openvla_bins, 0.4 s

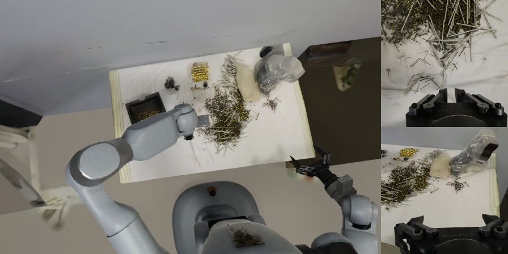R 453 96 1080, -32 -60 73, 91 -40 7, 102. L -4 23 1175, 8 15 99, 14 98 -16, 15. Camera 1230, 0 -16 -99

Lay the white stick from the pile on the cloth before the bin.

128 128 128 128 128 128 255 157 145 138 127 123 128 37
